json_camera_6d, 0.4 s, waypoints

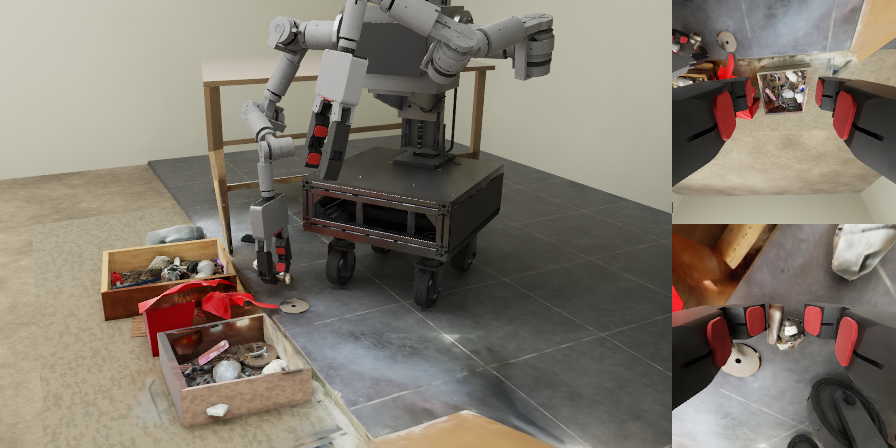R -205 188 2147, 7 95 32, 40 -32 86, 32. L -40 -140 1564, -22 95 24, 34 31 -89, 106. Base. Camera 949, 0 -94 -34
{"right": {"position": [-0.205, 0.188, 2.147], "rotation": [-0.916, -0.069, 0.395, 0.395, -0.317, 0.862], "gripper": 0.032}, "left": {"position": [-0.040, -0.140, 1.564], "rotation": [0.914, 0.113, 0.390, 0.341, 0.307, -0.889], "gripper": 0.106}, "base": [0.000, 0.000, 0.000]}

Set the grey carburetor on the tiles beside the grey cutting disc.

{"right": {"position": [-0.205, 0.200, 2.149], "rotation": [-0.916, -0.068, 0.394, 0.395, -0.315, 0.863], "gripper": 0.022}, "left": {"position": [-0.040, -0.140, 1.564], "rotation": [0.914, 0.113, 0.390, 0.341, 0.306, -0.889], "gripper": 0.106}, "base": [0.000, 0.000, 0.001]}
